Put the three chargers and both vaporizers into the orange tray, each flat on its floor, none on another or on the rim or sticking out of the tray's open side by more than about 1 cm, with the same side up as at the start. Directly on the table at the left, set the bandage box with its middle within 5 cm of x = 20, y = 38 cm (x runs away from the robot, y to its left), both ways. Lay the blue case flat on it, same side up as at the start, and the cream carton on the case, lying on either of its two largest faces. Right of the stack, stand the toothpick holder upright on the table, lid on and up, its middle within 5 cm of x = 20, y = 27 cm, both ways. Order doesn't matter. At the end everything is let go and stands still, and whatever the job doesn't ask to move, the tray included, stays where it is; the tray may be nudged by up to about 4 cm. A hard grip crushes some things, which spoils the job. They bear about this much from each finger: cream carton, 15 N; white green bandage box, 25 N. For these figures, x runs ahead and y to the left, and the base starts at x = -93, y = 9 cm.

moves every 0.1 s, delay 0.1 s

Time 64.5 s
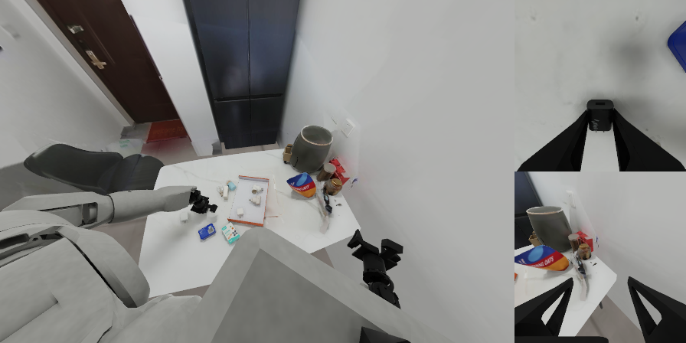C555 R610647278549534580586499449089e524638144 L416723332500600500470500405036e364592273 E531555

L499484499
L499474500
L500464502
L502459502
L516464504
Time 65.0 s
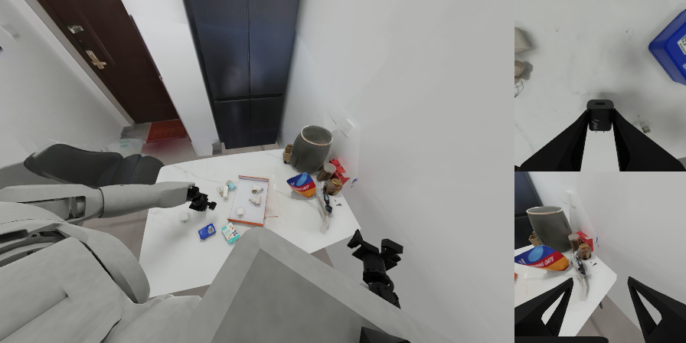C555 R610647278549534580586499449089e524638144 L417712333500600500470500404036e362586275 E531555

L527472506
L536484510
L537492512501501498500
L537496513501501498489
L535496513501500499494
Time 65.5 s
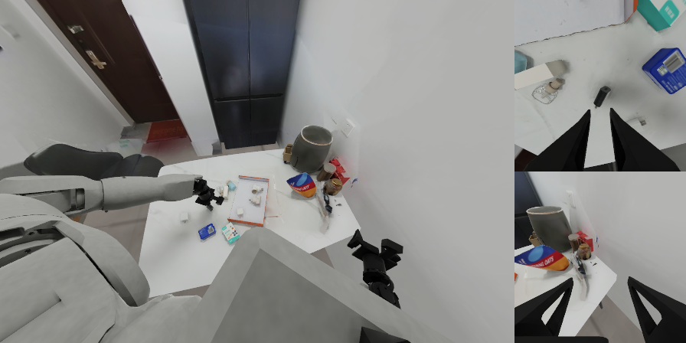C555 R610647278549534580586499449089e524638144 L430703336500600499468499405027e363584280 E531555

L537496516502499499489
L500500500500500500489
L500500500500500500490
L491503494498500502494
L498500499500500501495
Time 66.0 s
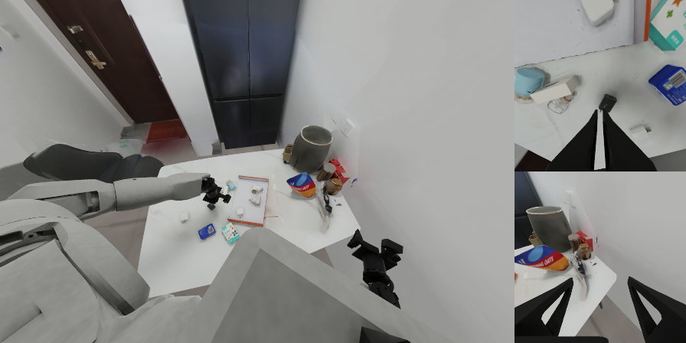C555 R610647278549534580586499449089e524638144 L437703338499600499468499405006e366591280 E531555

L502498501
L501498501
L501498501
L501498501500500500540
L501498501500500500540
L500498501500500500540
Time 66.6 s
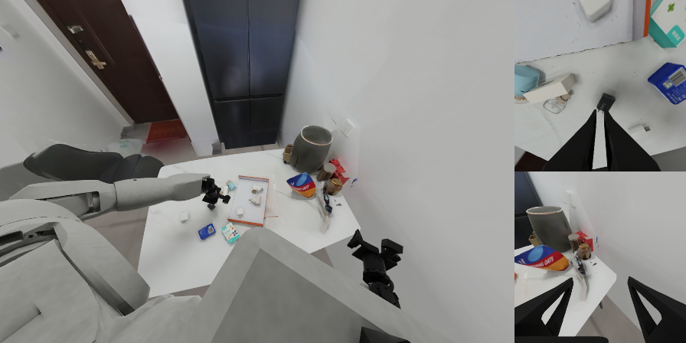C555 R610647278549534580586499449089e524638144 L437704338499600499468499405032e367591280 E531555

L500499500500500500528
L500499499500500500515
L500499499500500500505
hold
hold
